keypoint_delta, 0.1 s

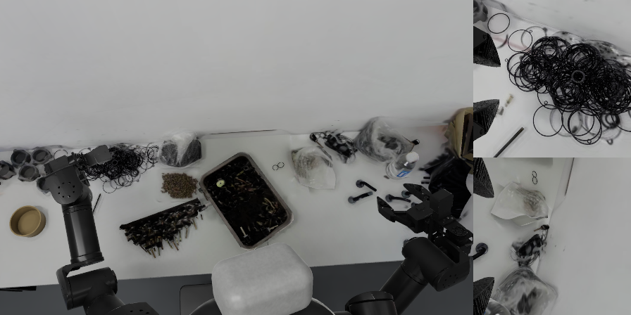R 467 1118 328, -35 58 74, 91 1 42, 92. L -534 1242 416, -16 96 21, 43 27 -86, 40. Camera 1341, 0 93 36, 100 0 0

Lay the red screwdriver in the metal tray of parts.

L487502473511502496488502493
